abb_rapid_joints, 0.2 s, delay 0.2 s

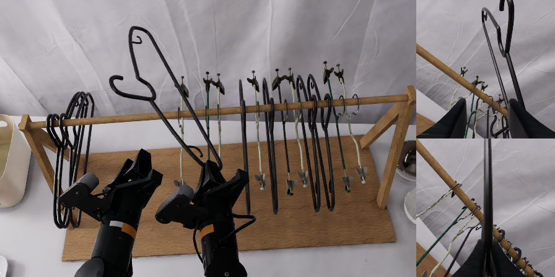R joints 55 108 -109 -73 54 28, 377 83 420, 97 19 -16, 25 -63 74, 4. L joints -32 65 -69 61 34 -107, 361 208 460, 99 0 -14, 10 -71 69, 35. Camera 10 -1 1075, 55 12 -83, 10 -99 -8
T_ROB_R: MoveAbsJ [55.3,108.1,-108.6,-73.2,53.6,27.8], vmax, fine, tool0;
T_ROB_R: g_MoveTo 3.8;
T_ROB_L: MoveAbsJ [-32.2,65.3,-69.5,61.3,33.7,-107.3], vmax, fine, tool0;
T_ROB_L: g_MoveTo 35.5;

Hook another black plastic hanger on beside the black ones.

T_ROB_R: g_MoveTo 0.0;
T_ROB_L: MoveAbsJ [-33.2,64.9,-67.6,65.0,32.7,-110.6], vmax, fine, tool0;
T_ROB_L: g_MoveTo 35.6;
